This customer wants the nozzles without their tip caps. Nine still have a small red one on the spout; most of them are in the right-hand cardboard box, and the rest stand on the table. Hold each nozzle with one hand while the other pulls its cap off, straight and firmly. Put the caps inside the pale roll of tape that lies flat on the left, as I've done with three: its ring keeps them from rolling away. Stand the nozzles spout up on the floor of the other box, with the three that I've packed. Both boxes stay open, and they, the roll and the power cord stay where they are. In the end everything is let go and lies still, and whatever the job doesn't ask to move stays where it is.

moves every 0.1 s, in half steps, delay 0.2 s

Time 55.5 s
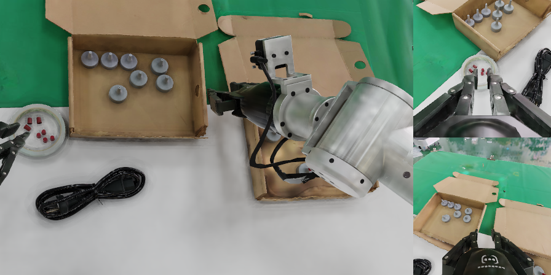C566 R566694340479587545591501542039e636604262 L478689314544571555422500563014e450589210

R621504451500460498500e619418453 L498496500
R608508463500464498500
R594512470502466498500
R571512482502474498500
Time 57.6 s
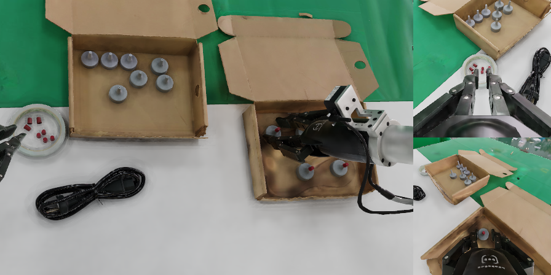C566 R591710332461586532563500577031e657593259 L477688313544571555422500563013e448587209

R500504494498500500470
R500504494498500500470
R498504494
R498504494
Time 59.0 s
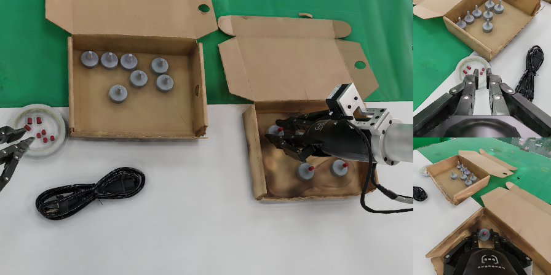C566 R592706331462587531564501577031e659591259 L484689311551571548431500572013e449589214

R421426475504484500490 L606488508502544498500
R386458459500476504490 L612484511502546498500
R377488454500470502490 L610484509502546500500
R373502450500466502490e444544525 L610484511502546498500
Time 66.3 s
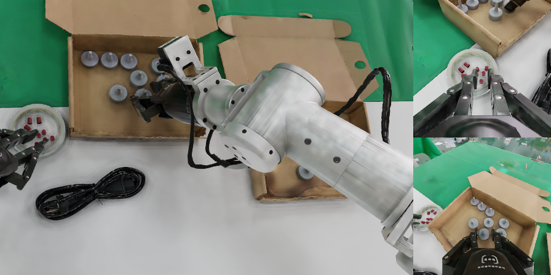C566 R527707343469587538577500564039e607608270 L484705317545570555422500563017e458599217

R560434476502502502500 L481448477
R587456457502504502500 L478440471
R612486443498508500500 L476448470500500502496
R610496443498510502500 L482460473
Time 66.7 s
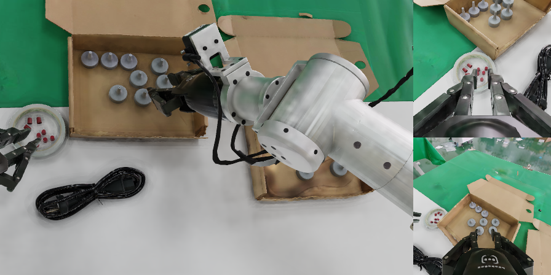C566 R539694339469587540578499562039e620608267 L480695313545570555422500563017e452593211

R614504443500512500500 L489474479500500500495
R614504443500512500500 L491482485
R608504440498512502500 L496492492
R614504443500514500500 L496498496
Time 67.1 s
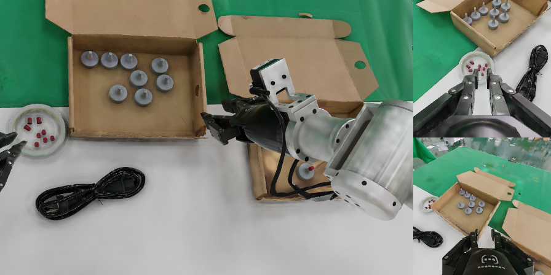C566 R562693329472586542583500556039e641606255 L478688310545570555422500563013e449587207

R614504443500514500500e575468416
R612506439498512500500e571458416
R616506441498514500500
R616508441498514500500
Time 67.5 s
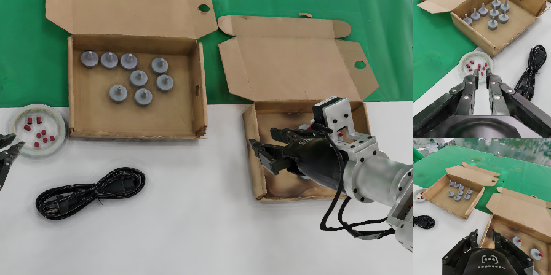C566 R585693319476586545588500547039e657599241 L477688309545570555422500563013e448586206

R599514448498512498500
R585518455498510498500
R558514465498508500500
R550512473498508500500
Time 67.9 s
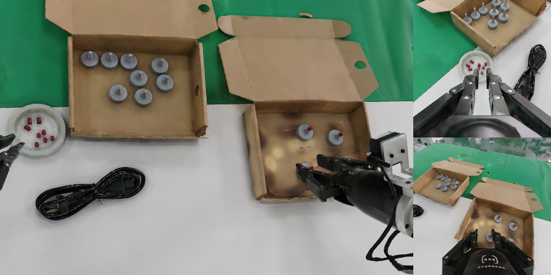C566 R605695310480586547592500539039e668589230 L477688309544570555422500563013e448586206

R525506485e503494476
R513506491e497502486
R500502496
hold
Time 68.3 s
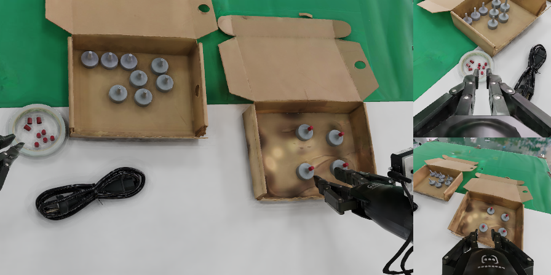C566 R611696307482586547593500536039e670585226 L477688309544570555422500563013e448586206

hold
hold
hold
hold
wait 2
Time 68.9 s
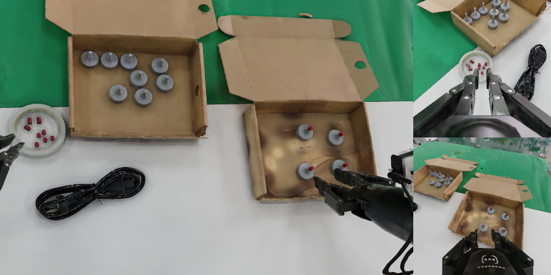C566 R611696306482587547593500536039e669587226 L477688309544570555422500563013e448586206

R495522512
R491544523
R490554531
R490554533
R492542528
R495530520
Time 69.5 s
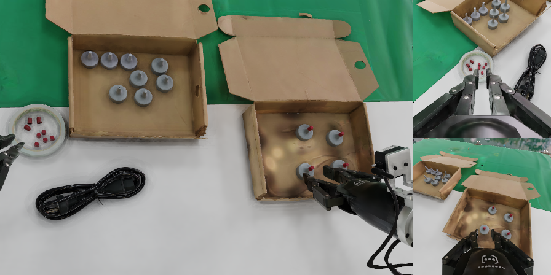C566 R609706311482587547593501536039e665592228 L477688309544570555422500563013e448586206

R497518514
R497512510
R500506506500500498461
R500502504500500498461
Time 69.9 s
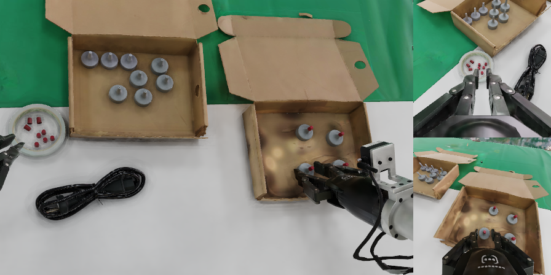C566 R608711314482587547593501536039e662596230 L477688309544570555422500563013e448586206

R500500502500500500470
R500500502500500500470
R502500502500500500470
hold
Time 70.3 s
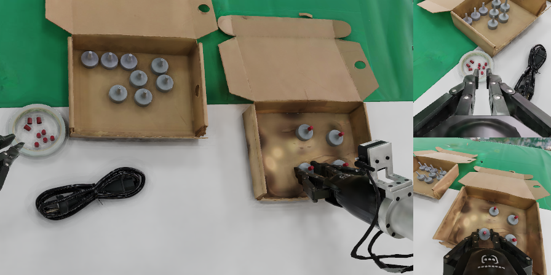C566 R607711314482587547594500535032e661597230 L477688309544570555422500563013e448586206

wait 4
R502486500 L516498501500508500500
R500474500 L532498502500516500500
R488450501 L554496505500526500500
R478436499 L568496506500532500500
R438434498502488502490 L582492509500536498500
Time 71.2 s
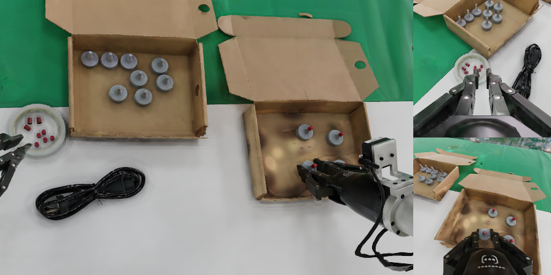C566 R608706314483587546594500535032e663595231 L483688309550571550429499571013e448587210

R406444496502476500490 L590490509500538498500
R380466499500464502490 L593490512500540498500
R370484500500456502490 L593490514500540500500
R378494503502450500490e461532552 L593488514500538500500
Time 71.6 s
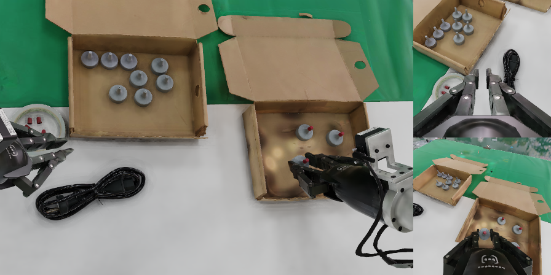C566 R591696312475587543587500550032e662596235 L500687309562571534451500587013e451591221

R376496500502448502490e456530557 L593486512502538498500
R379496505502450502490 L592490510502540498500
R381496505502448500490 L590492509500540500500
R381498505502446500490 L577490511500536500500
